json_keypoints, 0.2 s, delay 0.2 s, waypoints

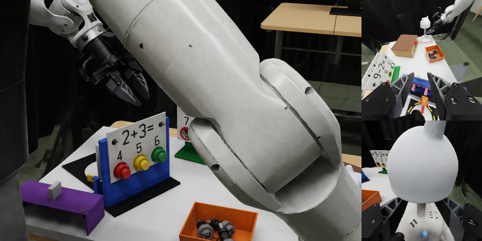R 294 -527 91, 92 16 -35, 17 -98 0, 53. L 411 -68 239, -9 -70 -71, -98 20 -7, 32. Camera -434 -465 611, 86 30 -42, 33 -94 0
{"right": {"points": [182.7, -546.8, 132.8, 287.2, -491.4, 91.1, 299.9, -563.4, 91.4]}, "left": {"points": [421.3, 16.1, 323.9, 385.4, -63.1, 237.3, 436.0, -73.3, 241.1]}}

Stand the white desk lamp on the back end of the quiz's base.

{"right": {"points": [186.3, -546.1, 131.9, 294.7, -510.4, 91.1, 300.4, -543.0, 91.2]}, "left": {"points": [393.0, 23.7, 326.0, 359.3, -68.0, 250.5, 417.4, -74.0, 254.6]}}
